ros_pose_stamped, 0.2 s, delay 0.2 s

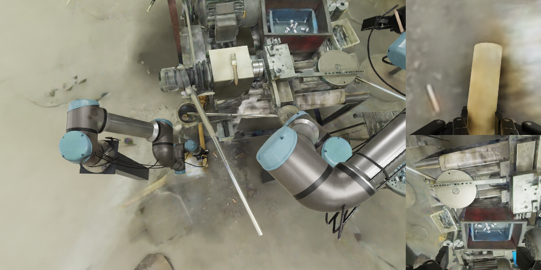R 373 -554 1235, 51 -2 -86, 1 100 -2, 88. L 167 14 28, -3 -29 -96, -24 93 -28, 35. Camera -184 -7 1885, 27 2 -96, 3 -100 -1
right_pose: {position: {x: 0.3733, y: -0.5536, z: 1.2352}, orientation: {x: 0.004, y: 0.965, z: -0.009, w: 0.263}}
right_gripper: {position: 0.0876}
left_pose: {position: {x: 0.1669, y: 0.0143, z: 0.0280}, orientation: {x: 0.118, y: -0.982, z: 0.145, w: 0.033}}
left_gripper: {position: 0.0351}

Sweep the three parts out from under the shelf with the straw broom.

left_pose: {position: {x: 0.1523, y: 0.0653, z: 0.0292}, orientation: {x: 0.244, y: -0.958, z: 0.150, w: 0.010}}
left_gripper: {position: 0.0001}
